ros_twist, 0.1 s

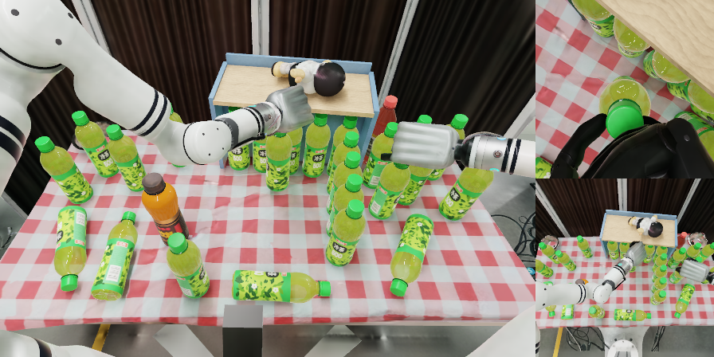R 477 -286 200, 22 -2 -98, 13 99 1, 29, tips -33 98 110, -52 121 132, -44 85 76, -55 85 59, -71 83 44. L 526 -15 229, 18 12 -98, 56 -83 0, 30, tips 28 97 112, 49 122 134, 51 84 90, 60 82 69, 72 87 49. Camera -20 -15 704, 64 3 -76, 5 -100 0

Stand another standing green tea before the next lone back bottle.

right_twist: {linear: {x: -0.004, y: 0.000, z: 0.080}, angular: {x: 0.00, y: 0.00, z: 0.00}}
right_gripper: {position: 0.000}
right_thumb: {thumb_x: 0.000, thumb_y: 0.000, thumb_z: 0.000}
right_index: {index_x: 0.000, index_y: 0.000, index_z: 0.000}
right_middle: {middle_x: 0.000, middle_y: 0.000, middle_z: 0.000}
right_ring: {ring_x: 0.000, ring_y: 0.000, ring_z: 0.000}
right_little: {little_x: 0.000, little_y: 0.000, little_z: 0.000}
left_twist: {linear: {x: 0.019, y: -0.213, z: -0.026}, angular: {x: -0.06, y: 0.02, z: 0.15}}
left_gripper: {position: 0.000}
left_thumb: {thumb_x: 0.000, thumb_y: 0.000, thumb_z: 0.000}
left_index: {index_x: 0.000, index_y: 0.000, index_z: 0.000}
left_middle: {middle_x: 0.000, middle_y: 0.000, middle_z: 0.000}
left_ring: {ring_x: 0.000, ring_y: 0.000, ring_z: 0.000}
left_little: {little_x: 0.000, little_y: 0.000, little_z: 0.000}
